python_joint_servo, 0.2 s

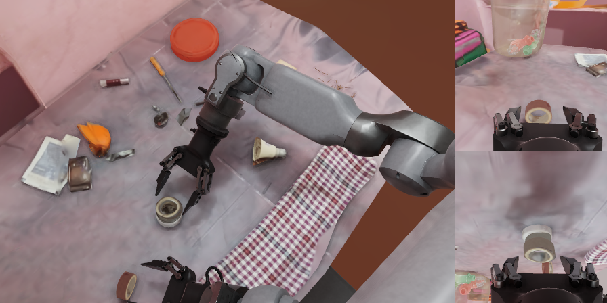R joints -37 78 15 60 159 -7 85, 445 21 56, -15 80 -59, -98 -18 0, 71. L joints 70 -66 22 -103 -35 -7 -80, 358 175 69, 77 43 -48, 49 -87 1, 71. Camera 116 171 968, 33 -31 -89, -69 -73 0
right.servo_j([-0.645, 1.363, 0.258, 1.040, 2.772, -0.123, 1.490])
right.gripper.move(0.071)
left.servo_j([1.228, -1.145, 0.392, -1.793, -0.606, -0.114, -1.392])
left.gripper.move(0.071)

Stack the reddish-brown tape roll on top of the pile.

right.servo_j([-0.671, 1.319, 0.279, 1.145, 2.783, -0.100, 1.516])
right.gripper.move(0.072)
left.servo_j([1.255, -1.174, 0.334, -1.750, -0.593, -0.109, -1.343])
left.gripper.move(0.072)
